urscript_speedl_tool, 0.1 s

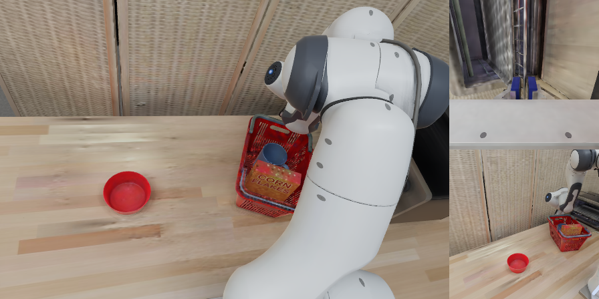R 517 677 672, 86 50 13, -49 87 -8, 9. Camera 806, 20 81 55, 97 -24 0

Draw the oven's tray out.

speedl(in_tool([-0.002, 0.035, -0.061, 0.00, 0.00, 0.00]), a=5)
rq_move(255)
